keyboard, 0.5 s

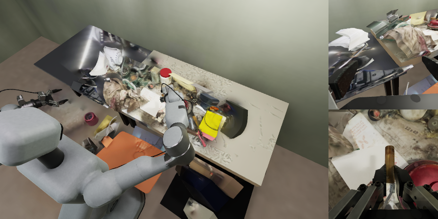R -2 980 668, -17 82 55, 95 -1 31, 17. L -677 909 653, 75 27 61, 62 4 -78, 100. Camera 1099, 0 86 51, 100 0 0

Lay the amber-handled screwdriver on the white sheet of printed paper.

R> a44 f78 w38 k1 q6 x17
